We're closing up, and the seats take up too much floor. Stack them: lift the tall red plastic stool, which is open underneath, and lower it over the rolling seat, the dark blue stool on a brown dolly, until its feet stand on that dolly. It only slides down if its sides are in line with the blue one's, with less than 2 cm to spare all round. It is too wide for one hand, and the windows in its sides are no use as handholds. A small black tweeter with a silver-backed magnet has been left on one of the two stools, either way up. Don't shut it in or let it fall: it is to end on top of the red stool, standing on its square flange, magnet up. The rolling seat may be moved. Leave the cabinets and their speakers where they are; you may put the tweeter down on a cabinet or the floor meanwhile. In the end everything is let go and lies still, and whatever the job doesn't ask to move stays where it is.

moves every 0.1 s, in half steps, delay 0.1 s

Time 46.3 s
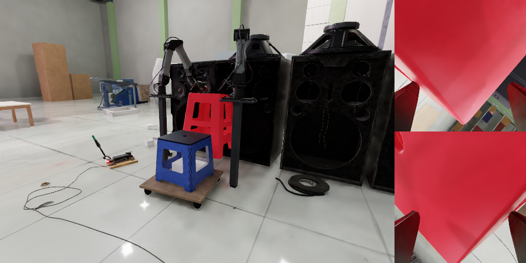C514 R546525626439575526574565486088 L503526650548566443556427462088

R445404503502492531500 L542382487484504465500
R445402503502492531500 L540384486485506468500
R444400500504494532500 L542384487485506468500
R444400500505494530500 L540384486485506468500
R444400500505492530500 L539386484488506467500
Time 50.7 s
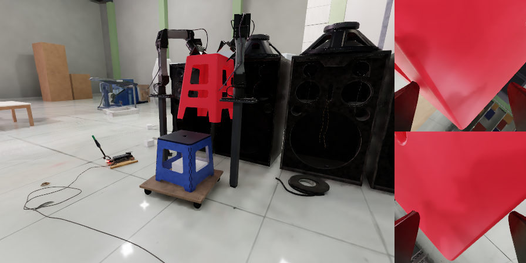C514 R542459621439575527574565486088 L501461649548569446555428457088

R428414496513488542500 L523418460482506471500
R425414488514488538500 L517416455484506470500
R427412483518488536500 L511412448487504469500
R428416481517488531500 L510410446488504467500
R433424485516490528500 L512412446487504469500
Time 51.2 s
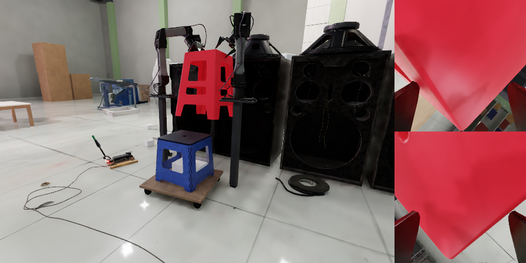C514 R539452616438574527574566487088 L498454645548570447554429455088

R437430491514490528500 L516420450486504470500
R441438497515492526500 L519424454486504470500
R443440502516492524500 L523428455486504470500
R444440505519492521500 L524428458488504471500
R444440509519492521500 L530430460490502472500
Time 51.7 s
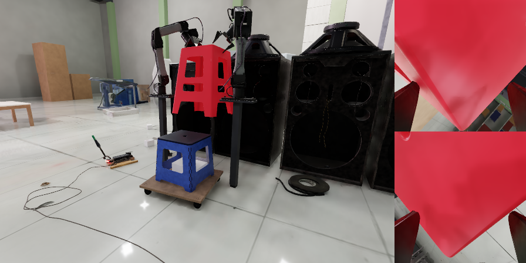C514 R533446608438573528573567489088 L492448637548571448553429453088

R444440514520492519500 L532432464490502472500
R446440516520494519500 L534434464492502473500
R446442516519494521500 L538432466493502471500
R447446513515494521500 L536436465492502473500
R449450513513494521500 L532440466488500476500
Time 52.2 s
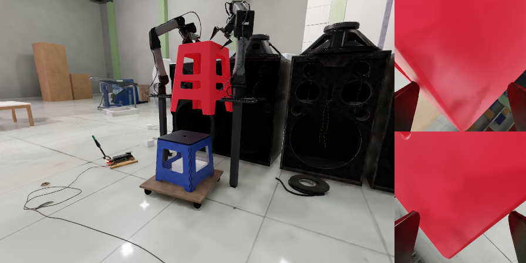C514 R529442603440574531575565491088 L489444632548573451553432450088

R451454519511492520500 L531446467487500479500
R457460525510492522500 L536450476487500479500
R461464527509492521500 L539454479486502481500
R461466525507492520500 L537458479485502483500
R460466522505492519500 L533460477485504483500
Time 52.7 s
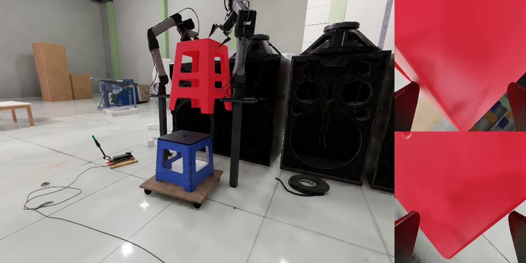C514 R526439599440573532576565493088 L486441627549574453553433448088

R459466520505492519500 L532460476485504485500
R460468518505490519500 L530458476485504485500
R460470518503490519500 L530460476485506485500
R463472521503490519500 L533462479485504485500
R465474527503490519500 L533464483483504484500
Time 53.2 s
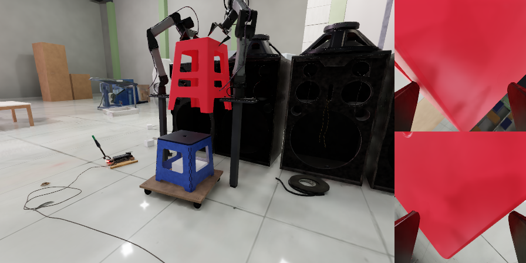C514 R525437597440573533576565494088 L485440625549574454552433447088

R467476527500492520500 L535464484482504486500
R467476527500492520500 L537466485482504486500
R467476527500492520500 L537466485482504486500
R466476529500492520500 L537466485482504486500
R467476527501490518500 L537466485482504486500
R467476527501490518500 L537466485482504486500
R468476526501492518500 L534466486486502488500
R468478524500494515500 L532466485488500488500
